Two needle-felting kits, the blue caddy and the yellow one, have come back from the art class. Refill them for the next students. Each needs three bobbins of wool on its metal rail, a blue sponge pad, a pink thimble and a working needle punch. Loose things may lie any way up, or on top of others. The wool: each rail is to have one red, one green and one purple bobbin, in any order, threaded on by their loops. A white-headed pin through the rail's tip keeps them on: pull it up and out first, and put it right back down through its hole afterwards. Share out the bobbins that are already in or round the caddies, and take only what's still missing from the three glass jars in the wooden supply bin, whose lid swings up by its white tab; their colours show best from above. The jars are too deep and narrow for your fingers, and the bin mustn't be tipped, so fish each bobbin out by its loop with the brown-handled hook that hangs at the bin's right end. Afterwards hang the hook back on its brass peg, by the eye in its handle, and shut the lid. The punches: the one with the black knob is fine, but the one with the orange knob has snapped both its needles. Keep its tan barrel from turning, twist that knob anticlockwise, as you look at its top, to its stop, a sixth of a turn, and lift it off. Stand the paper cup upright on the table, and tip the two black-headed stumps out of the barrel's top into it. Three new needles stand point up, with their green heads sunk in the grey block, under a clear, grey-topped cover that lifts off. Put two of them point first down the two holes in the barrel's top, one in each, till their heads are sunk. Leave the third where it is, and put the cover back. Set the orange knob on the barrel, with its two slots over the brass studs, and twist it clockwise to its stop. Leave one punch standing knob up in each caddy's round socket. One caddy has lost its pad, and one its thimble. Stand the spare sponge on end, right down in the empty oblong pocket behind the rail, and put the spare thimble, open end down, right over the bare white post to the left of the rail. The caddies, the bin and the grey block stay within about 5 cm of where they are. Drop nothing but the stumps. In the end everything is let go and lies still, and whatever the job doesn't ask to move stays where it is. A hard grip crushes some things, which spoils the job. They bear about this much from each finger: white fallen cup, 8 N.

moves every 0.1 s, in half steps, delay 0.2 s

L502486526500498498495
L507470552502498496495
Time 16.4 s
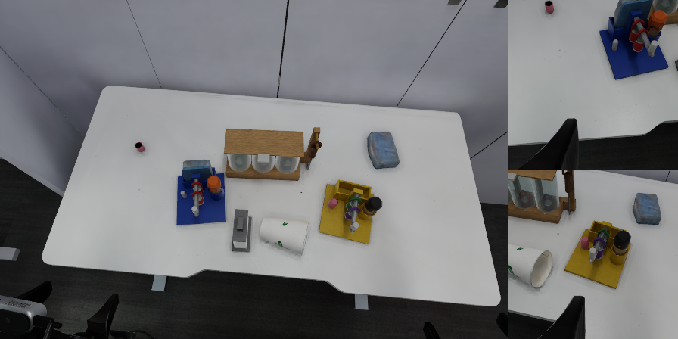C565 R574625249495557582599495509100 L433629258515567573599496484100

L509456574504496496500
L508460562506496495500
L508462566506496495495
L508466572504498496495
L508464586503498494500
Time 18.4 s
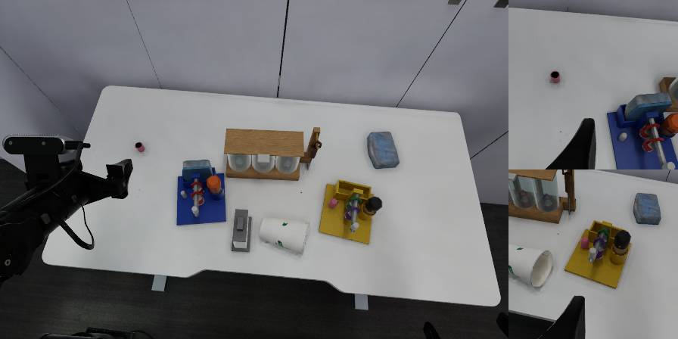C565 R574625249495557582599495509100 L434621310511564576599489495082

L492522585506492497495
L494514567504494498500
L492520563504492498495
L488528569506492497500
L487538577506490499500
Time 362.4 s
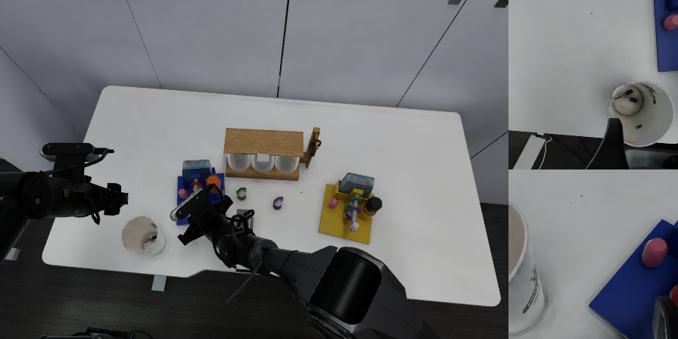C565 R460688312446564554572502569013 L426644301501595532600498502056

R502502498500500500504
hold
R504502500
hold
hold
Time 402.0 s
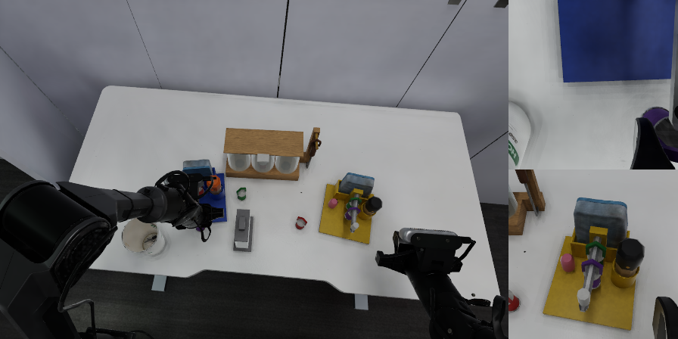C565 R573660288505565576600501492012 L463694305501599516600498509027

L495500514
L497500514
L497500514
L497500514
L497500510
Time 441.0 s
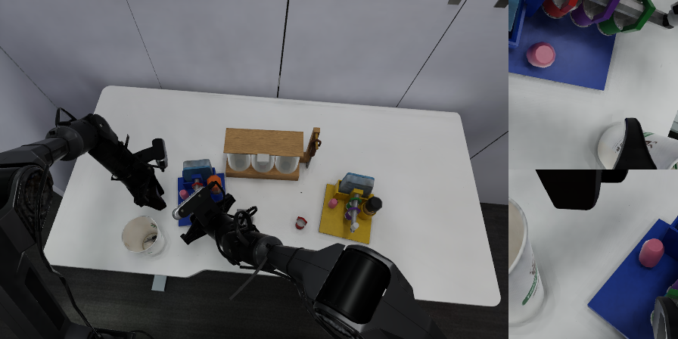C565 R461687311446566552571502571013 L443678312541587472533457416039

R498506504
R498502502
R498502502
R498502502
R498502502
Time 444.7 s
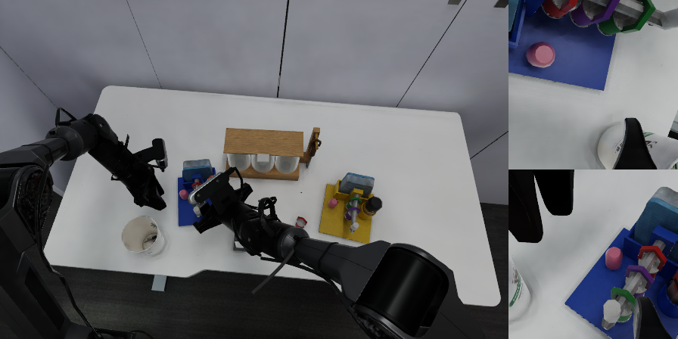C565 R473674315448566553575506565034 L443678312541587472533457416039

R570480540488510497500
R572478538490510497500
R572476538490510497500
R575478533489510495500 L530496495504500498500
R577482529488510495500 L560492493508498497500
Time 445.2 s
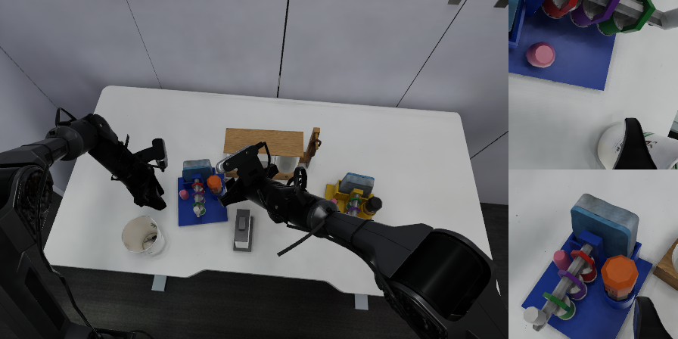C565 R487670326453571553581511558034 L443678312541587472533457416039

R579482527489512493500 L584488492512496497500
R554488515491508495500 L562488502512496499500
R555486513493510495500 L563488504512494499500
R564484514493510495500 L571486504514494499500
R576482517491514495500 L584484500516492499500
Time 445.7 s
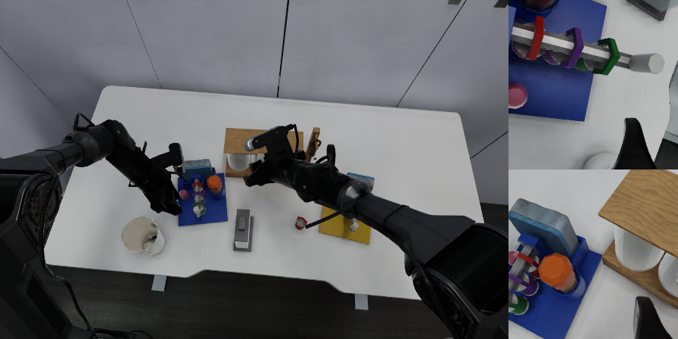C565 R502667332459575552586512550034 L454677309541587473531459415039

R559488513493510495500 L565488504514494499500
R563494508491510495500 L563488506514492499500
R571496508491512493500 L571486506514492497500
R581494509489514493500 L585484502516492497500
R565498504491510495500 L563486504512494497500
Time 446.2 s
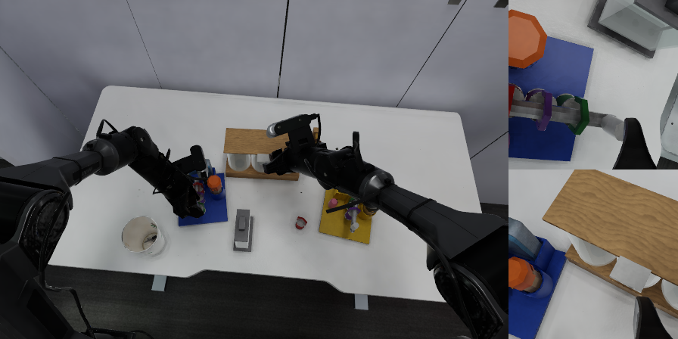C565 R514663337465578552590512541034 L467675307542588479533464413039

R564502502491510495500 L563486504514492497500
R570504502489512493500 L571486504514492499500
R583506503489514491500 L586484500516492499500
R564506500491512493500 L565486504512492497500
R564506500491512495500 L565486506514492497500
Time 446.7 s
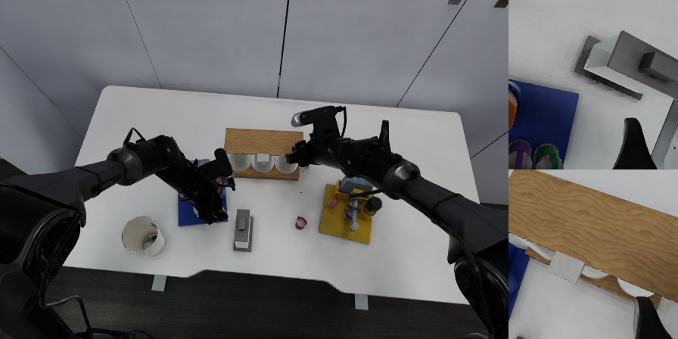C565 R528662340473581551594511532034 L481674305542589486534470411039

R572510499489512495500 L573484509516492495500
R584512500489514493500 L589482506518492494500
R564510498491512495500 L567484512516492495500
R562512494491510495500 L570486514516492495500
R570514494489512495500 L577490511516492497500
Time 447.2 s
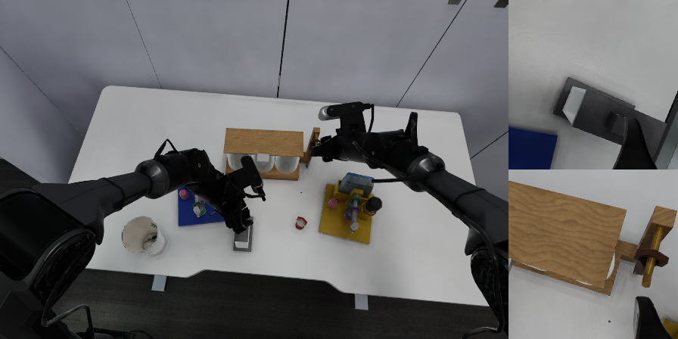C565 R543663342481585550597510521034 L495673301543590491535474410039

R582518493487514493500 L591492510518492496500
R563516490489512495500 L567496510514494497500
R563516486489512495500 L567498510514494497500
R569520484489514495500 L575500509516494495500
R583524480487516493500 L591500508518492494500
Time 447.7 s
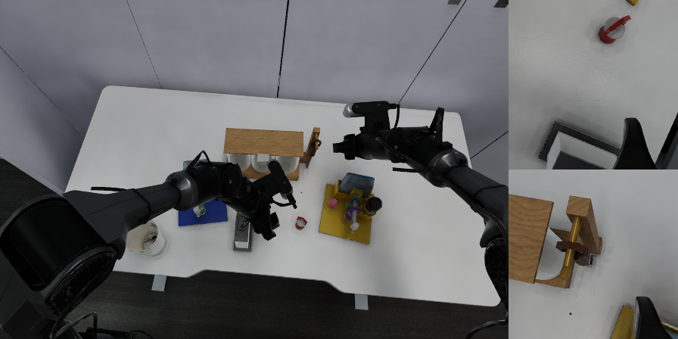C565 R556665342487587547599508512034 L508672300544590498537480409039

R565520482488512495500 L569498510514494495500
R562520478488512495500 L571496510514494495500
R568522474486514497500 L579498509514494495500
R582524471486516495500 L595498505515492493500
R562522472488512497500 L571496508513494493500
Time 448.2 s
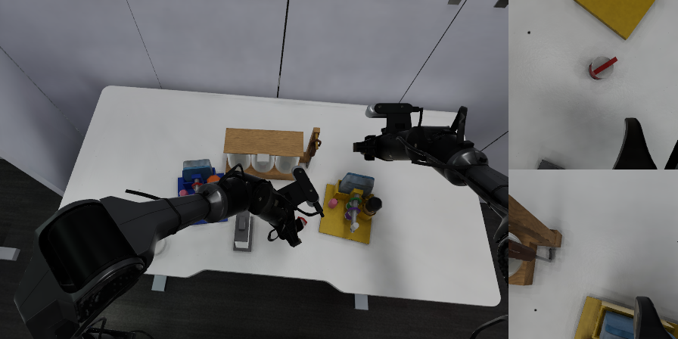C565 R570667341494590544600506502034 L522674298544590504539485409039

R561524468488512497500 L573496505513494493500
R565524466486514497500 L581496507515494493500
R573524463484516497500 L591494504515494493500
R557522467486512497500 L575492505513496493500
R547522468488510497500 L565492506511496491495
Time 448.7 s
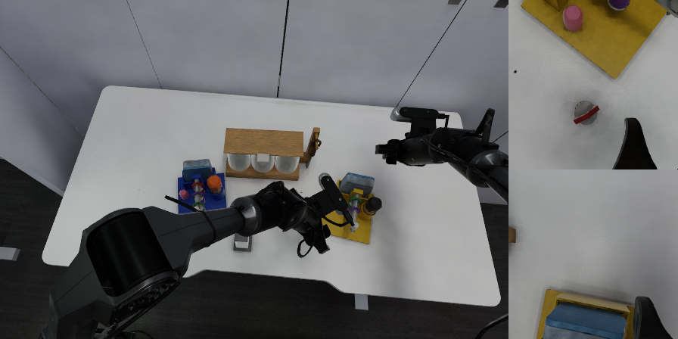C565 R584669338500592540599504491034 L536676297543589511541491409039

R541522468488508497500 L557492505509496493495
R539520468488508499500 L555492503509496493500
R533520469488508499500 L550490501507498493500
R526518472490506499500 L540492502507498493500
R520518474490504499500 L534492503506498495500
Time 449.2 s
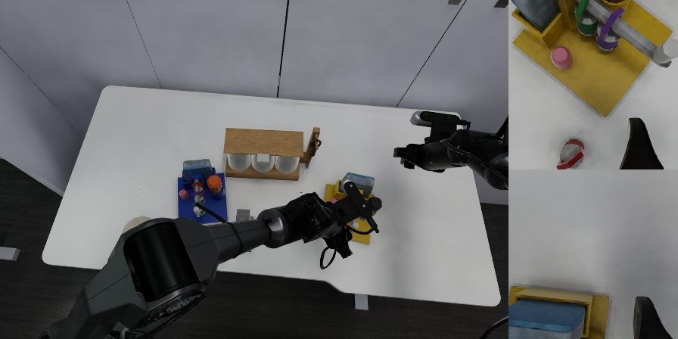C565 R594670335504593536599502483034 L546677296544588517543496410034

R518518474490504499500 L530492503506498495500
R518518476490504501500 L530490503506500495500
R516518476490504501500 L530490501505500493500
R516518476490504501500 L530490501503500494500
R510516479492502501500 L526490502504500496500
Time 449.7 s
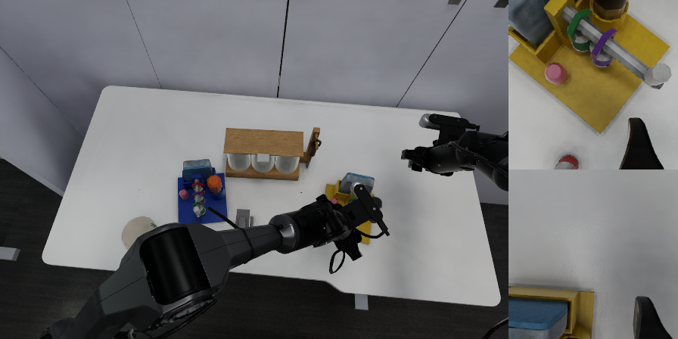C565 R598671333506594534598501479034 L551678296544588520544498410034

R504514482492500501500 L520490502
R501514484492500501500 L514490503
R499514484492500501500 L512490503
R497514484494500501500 L514490503501500494500
R499512486 L514488503501500494500
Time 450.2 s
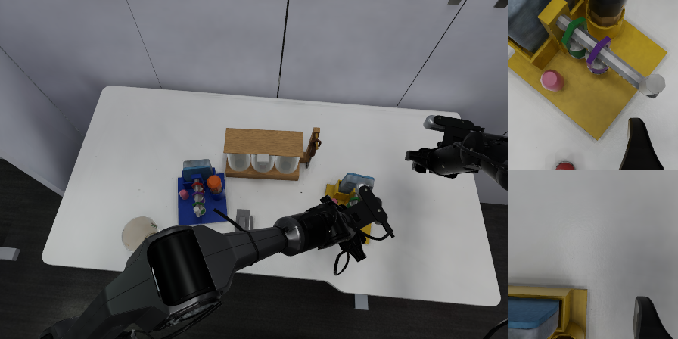C565 R600671332506594533597501478034 L553678296544587521544499410034

R499512486494498501500 L514490503501500494500
R499512488 L512490505503500494500
R499512488 L512490505503500494500
R499512486 L514490503
R499512486 L514490503
R499512488 L514490503
R499512488 L514490503
R499512488 L514490503
R499512486 L512490503
R499512486 L510492503
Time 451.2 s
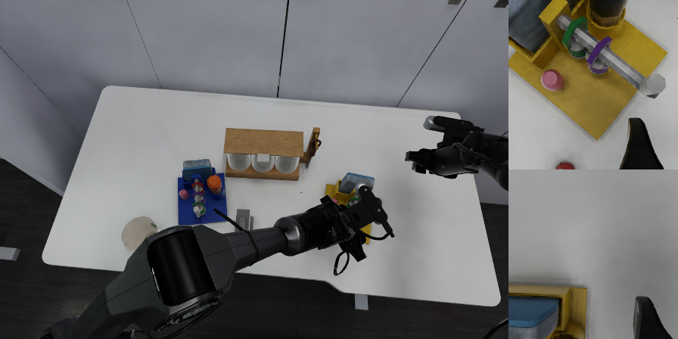C565 R600671331506594532597501478034 L553678296544587521544499410034

R497512488 L508494503
R497510488 L506494501
R497510490 L506494501
R497510490 L506494501
R497510490 L504494504
R497510490 L504494504
R497510490 L504496502
R497508490 L504496502
R497506492 L504496502
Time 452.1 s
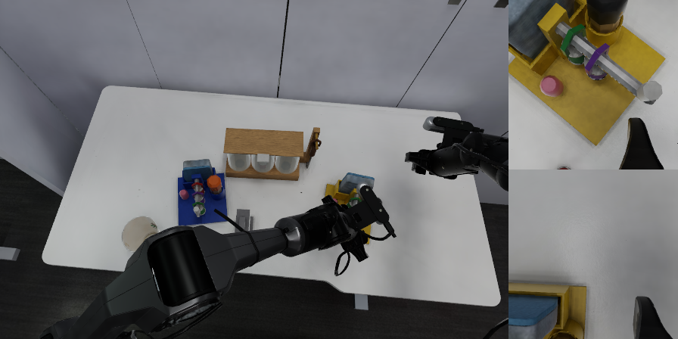C565 R600672331506595532598501478034 L554677296545586521544499410034

R500502496 L504496502
L504496502
L504496502
L502498502
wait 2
L511516507
L517530513
L515530513
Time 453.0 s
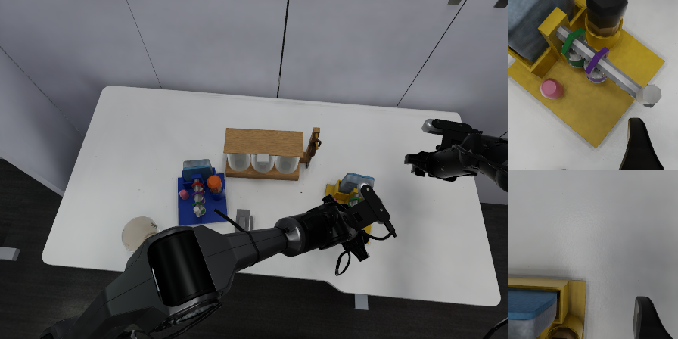C565 R600673330506595530598501478034 L554677296546586522544499410034

L513530511
L511526513
L511522513
L509520513
L507516513
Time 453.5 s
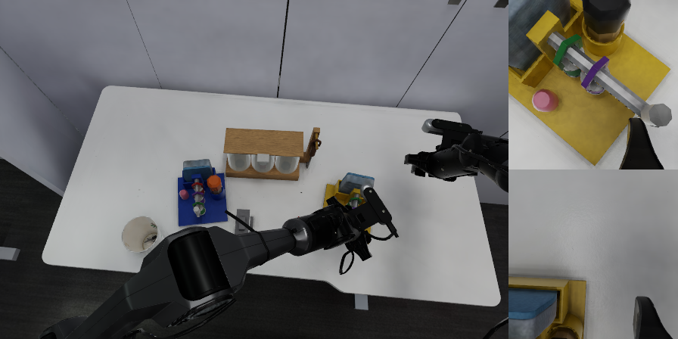C565 R600673330506595530598501478034 L558683297546586521544499410034

L505514514
L503514512
L503514512
L503512512
L501508510
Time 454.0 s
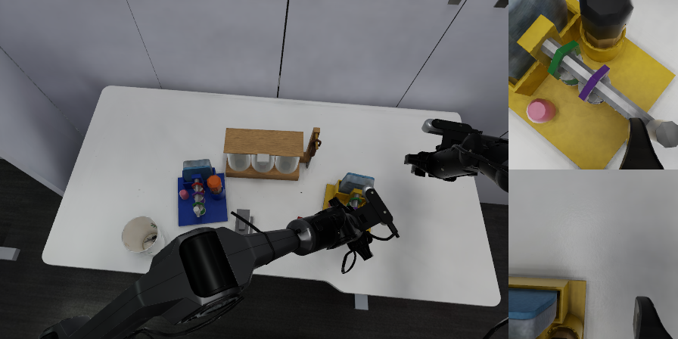C565 R600673330506595530598501478034 L560687298546586522543499410034

L497504510
L495502509
L495502509
L497500508
L497500508
L495500509
L495502509
